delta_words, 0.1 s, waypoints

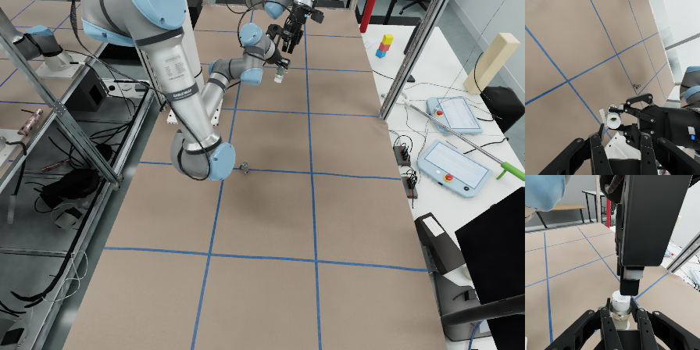R 95 714 1097, 45 72 52, 79 -5 -61, 42. L 112 657 1117, -30 84 -44, -53 -53 -66, 55. Camera 1004, 0 82 57, 100 0 0

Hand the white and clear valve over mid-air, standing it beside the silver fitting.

R up 1 tipaway 0 close 40 L right 6 up 26 away 10 tipaway 0
